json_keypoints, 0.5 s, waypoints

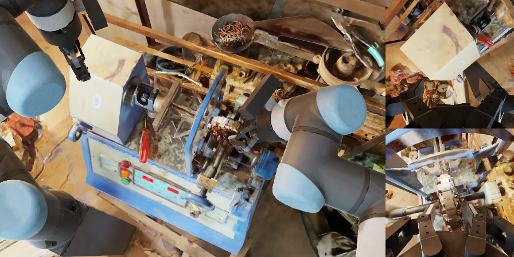R 357 -56 218, 0 45 -89, 97 -20 -10, 50. L 328 317 305, -2 3 -100, -65 -76 -1, 85. Camera 79 -69 971, 30 14 -94, 41 -91 -1
{"right": {"points": [356.3, -109.9, 324.8, 322.5, -48.6, 221.3, 390.9, -62.7, 214.4]}, "left": {"points": [330.6, 313.4, 425.2, 293.8, 277.0, 304.9, 361.8, 356.9, 305.7]}}

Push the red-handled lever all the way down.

{"right": {"points": [356.9, -122.0, 339.1, 323.0, -60.4, 235.8, 391.7, -70.6, 230.7]}}
